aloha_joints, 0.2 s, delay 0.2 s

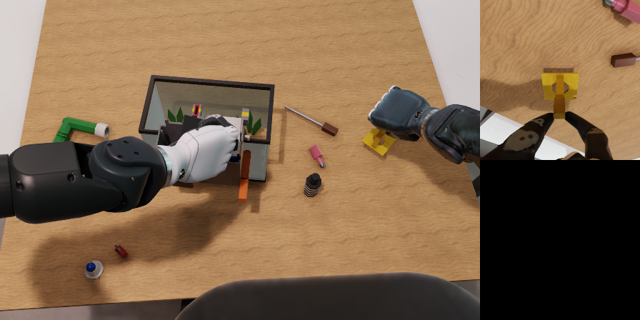R joints -95 -51 129 12 1 4 -7, 553 -276 117, 25 -24 -94, 70 71 1, 10, tips 11 99 172, 12 132 180, -3 97 122, -22 100 124, -41 101 123. L joints -106 50 -100 -23 55 -12 -21, 469 76 264, 82 10 -57, -12 -93 -35, 12, tips -10 101 173, -10 135 185, 4 98 123, 23 100 124, 41 103 123. Camera 109 34 886, 45 -2 -89, -5 -100 0
[-1.855, 0.881, -1.742, -0.399, 0.962, -0.204, -0.361, 0.13, -0.010, 0.101, 0.173, -0.010, 0.135, 0.185, 0.004, 0.098, 0.123, 0.023, 0.100, 0.124, 0.041, 0.103, 0.123, -1.664, -0.896, 2.258, 0.210, 0.017, 0.062, -0.119, 0.10, 0.011, 0.099, 0.172, 0.012, 0.132, 0.180, -0.003, 0.097, 0.122, -0.022, 0.100, 0.124, -0.041, 0.101, 0.123]

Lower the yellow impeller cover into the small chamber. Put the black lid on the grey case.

[-1.858, 0.881, -1.742, -0.399, 0.954, -0.209, -0.354, 0.00, -0.010, 0.101, 0.173, -0.010, 0.135, 0.185, 0.004, 0.098, 0.123, 0.023, 0.100, 0.124, 0.041, 0.103, 0.123, -1.664, -0.896, 2.258, 0.210, 0.017, 0.062, -0.119, 0.00, 0.011, 0.099, 0.172, 0.012, 0.132, 0.180, -0.003, 0.097, 0.122, -0.022, 0.100, 0.124, -0.041, 0.101, 0.123]
